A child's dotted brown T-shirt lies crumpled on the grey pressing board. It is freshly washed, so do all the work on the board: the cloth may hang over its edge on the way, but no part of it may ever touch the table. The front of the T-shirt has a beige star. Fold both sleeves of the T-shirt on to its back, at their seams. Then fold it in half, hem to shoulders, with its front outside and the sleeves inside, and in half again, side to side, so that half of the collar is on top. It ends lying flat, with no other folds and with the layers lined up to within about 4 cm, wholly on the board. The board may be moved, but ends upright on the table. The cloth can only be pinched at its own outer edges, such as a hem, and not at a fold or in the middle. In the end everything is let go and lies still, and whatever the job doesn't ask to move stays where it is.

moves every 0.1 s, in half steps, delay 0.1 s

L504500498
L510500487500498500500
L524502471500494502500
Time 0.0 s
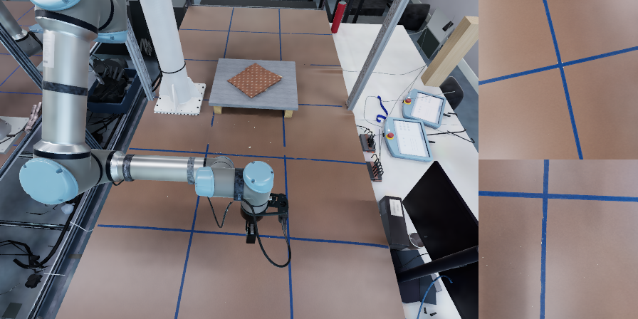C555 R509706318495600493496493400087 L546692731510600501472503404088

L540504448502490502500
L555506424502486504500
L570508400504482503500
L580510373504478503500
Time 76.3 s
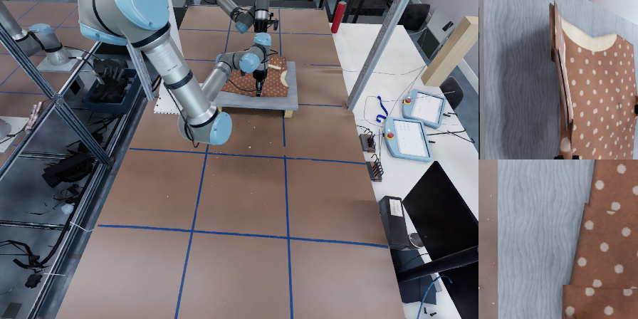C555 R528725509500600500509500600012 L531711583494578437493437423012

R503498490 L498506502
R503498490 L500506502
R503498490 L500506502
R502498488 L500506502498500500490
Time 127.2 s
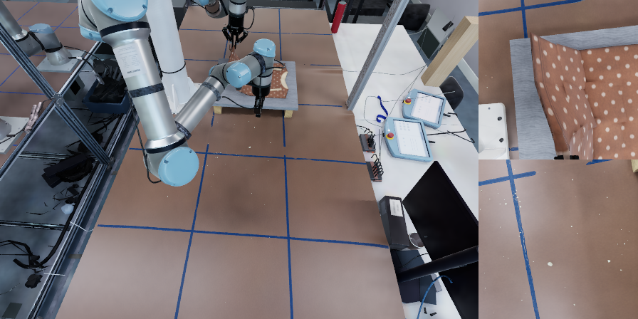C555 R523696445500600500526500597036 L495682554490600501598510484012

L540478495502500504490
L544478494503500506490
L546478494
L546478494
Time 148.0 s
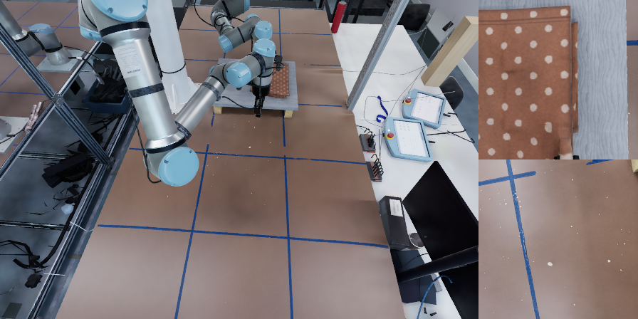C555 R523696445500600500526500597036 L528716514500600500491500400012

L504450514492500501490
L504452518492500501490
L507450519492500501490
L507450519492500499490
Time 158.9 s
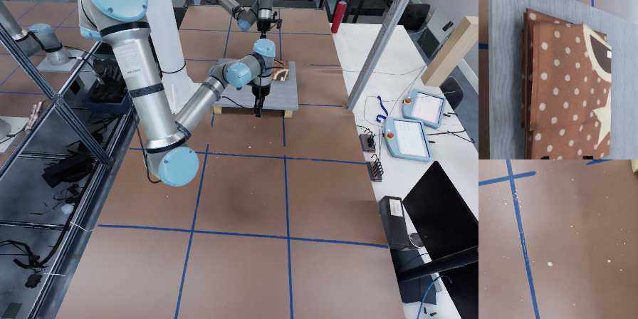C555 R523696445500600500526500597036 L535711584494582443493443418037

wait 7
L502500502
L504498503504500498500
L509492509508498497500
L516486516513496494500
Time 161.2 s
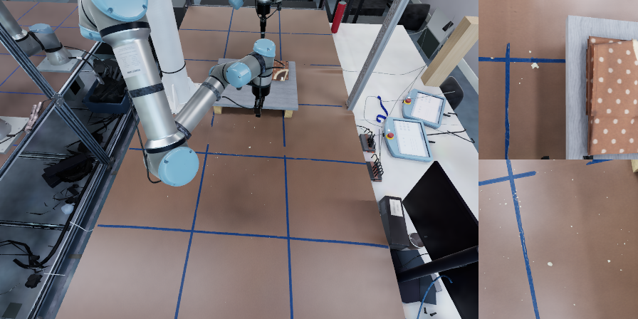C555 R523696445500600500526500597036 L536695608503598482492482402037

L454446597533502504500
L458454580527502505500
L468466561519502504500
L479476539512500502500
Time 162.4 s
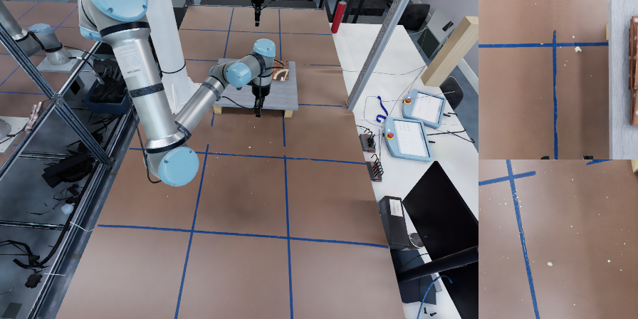C555 R523696445500600500526500597036 L529686623500600500492500400037

hold
hold
hold
hold
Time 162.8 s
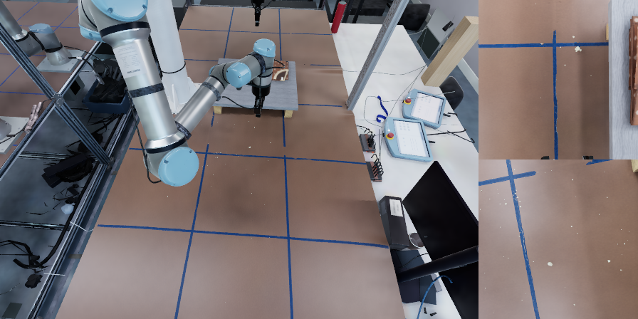C555 R523696445500600500526500597036 L529686623500600500492500400037

hold
hold
hold
hold
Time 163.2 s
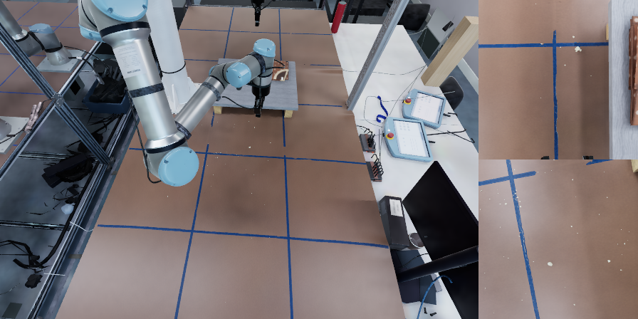C555 R523696445500600500526500597036 L529686623500600500492500400037

done
